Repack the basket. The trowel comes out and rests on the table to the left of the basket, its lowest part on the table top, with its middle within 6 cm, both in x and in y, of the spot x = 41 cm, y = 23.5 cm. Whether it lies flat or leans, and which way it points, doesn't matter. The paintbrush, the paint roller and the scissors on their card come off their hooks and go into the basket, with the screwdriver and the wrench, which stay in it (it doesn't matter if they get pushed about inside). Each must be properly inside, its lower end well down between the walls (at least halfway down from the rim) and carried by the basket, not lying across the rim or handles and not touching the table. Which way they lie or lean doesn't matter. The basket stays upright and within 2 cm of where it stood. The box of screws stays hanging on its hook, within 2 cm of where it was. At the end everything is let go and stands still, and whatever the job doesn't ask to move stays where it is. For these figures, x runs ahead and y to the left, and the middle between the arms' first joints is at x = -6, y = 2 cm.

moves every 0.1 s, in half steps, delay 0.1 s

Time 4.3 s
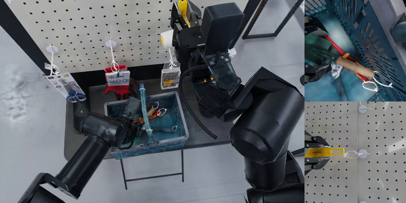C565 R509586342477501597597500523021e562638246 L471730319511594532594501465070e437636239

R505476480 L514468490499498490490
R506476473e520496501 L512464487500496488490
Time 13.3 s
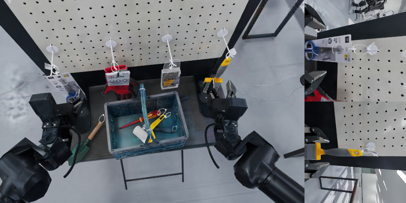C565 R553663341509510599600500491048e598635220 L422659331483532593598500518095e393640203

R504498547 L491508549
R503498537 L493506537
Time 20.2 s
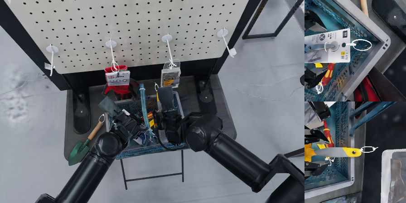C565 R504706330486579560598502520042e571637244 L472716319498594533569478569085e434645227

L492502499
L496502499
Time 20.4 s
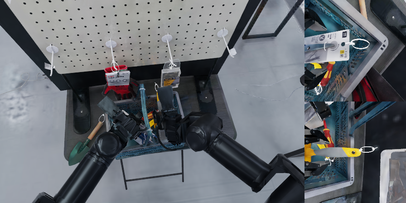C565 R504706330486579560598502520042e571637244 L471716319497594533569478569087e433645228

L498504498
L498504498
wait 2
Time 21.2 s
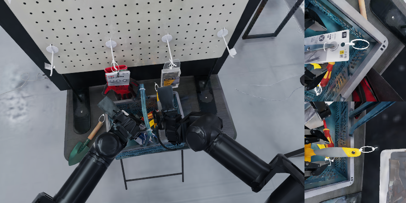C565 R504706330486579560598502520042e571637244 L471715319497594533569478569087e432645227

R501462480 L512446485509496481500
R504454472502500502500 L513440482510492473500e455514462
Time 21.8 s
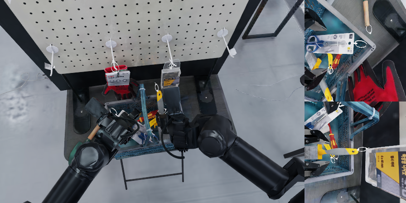C565 R508689321484577561598505520042e583636239 L471692313510590542564461567087e419647218

R534452470501500504500 L461440475515516520500
R527462479 L468456480513516522500
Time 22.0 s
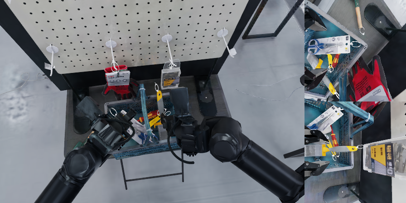C565 R511684318483577561598506520042e587635237 L467687311507588546568462562087e415647216

R516482488 L485478488506510513500e470488498
R507494495 L494492497e484492502
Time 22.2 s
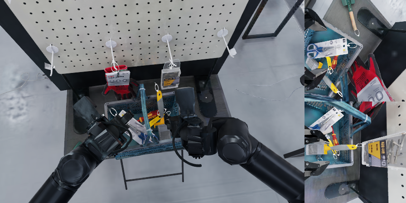C565 R513681316482577562598506520042e590634236 L465683309504587549574464557087e411646215

L498496502
L500496502
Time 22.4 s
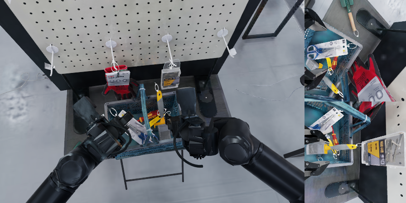C565 R514681316482577562598506520042e591633236 L464683309503587549575465557087e410645215

hold
hold
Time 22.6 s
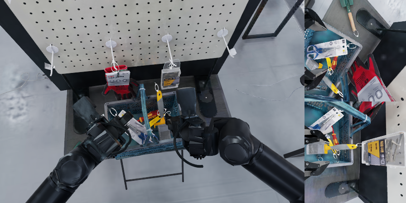C565 R514681316482577562598506520042e591633236 L464683309503587549575465557087e410645216

hold
hold
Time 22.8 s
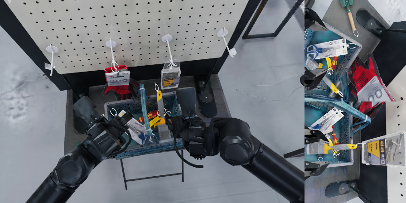C565 R514681316482577562598506520042e591633235 L464683309503587549575465557087e410645216

hold
hold
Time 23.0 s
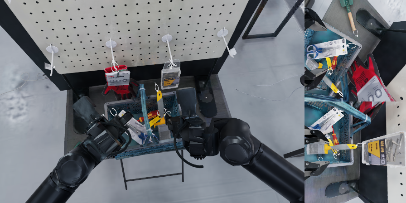C565 R514681316482577562598506520042e591633235 L464682309503587549575465557087e410645216

hold
hold
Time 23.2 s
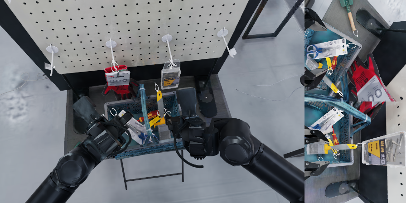C565 R514681316482577562598506520042e591633235 L464682309503587549575465557087e410645216

hold
hold
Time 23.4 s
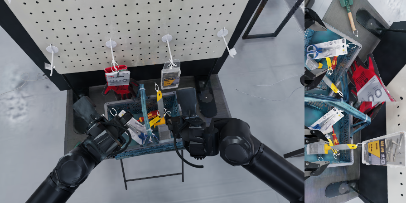C565 R514681316482577562598506520042e591633235 L464682309503587549575465557087e410645216

hold
hold
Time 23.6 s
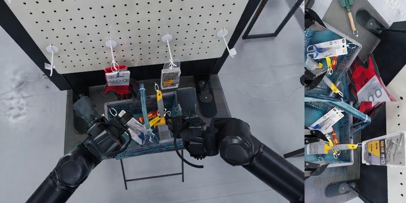C565 R514681316482577562598506520042e591633235 L464682309503587549575465557087e410645216

done
